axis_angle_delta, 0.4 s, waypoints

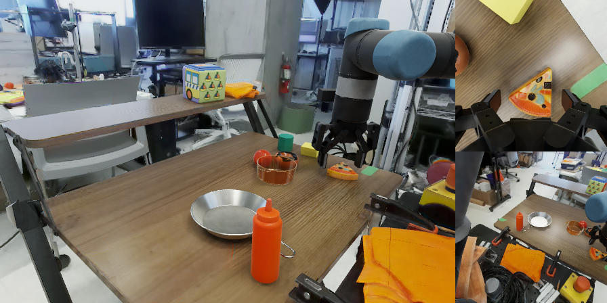R 483 -257 26, 0 0 -100, -64 -77 0, 79. Camera 245 400 302, 62 -70 -37, -74 -67 4

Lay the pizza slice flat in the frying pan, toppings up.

position: -0.2 0.4 -0.7; rotation: 0.58 0.67 0.47 0.4; gripper: 7.5
